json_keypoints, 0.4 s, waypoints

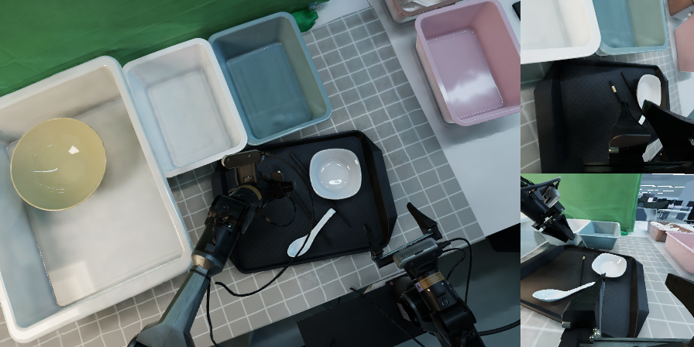R 177 -284 132, 95 7 -32, 10 -99 7, 100. L 348 -79 119, 28 -48 -83, -24 -87 42, 32. Camera 217 0 982, 17 -7 -98, -34 -94 0
{"right": {"points": [63.5, -292.3, 170.2, 171.1, -224.5, 127.6, 182.7, -343.4, 136.1]}, "left": {"points": [313.8, -21.4, 218.9, 341.4, -101.8, 130.2, 354.1, -56.2, 108.2]}}

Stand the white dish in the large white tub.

{"left": {"points": [298.7, -66.9, 193.8, 327.3, -156.6, 115.0, 335.3, -113.7, 86.4]}}
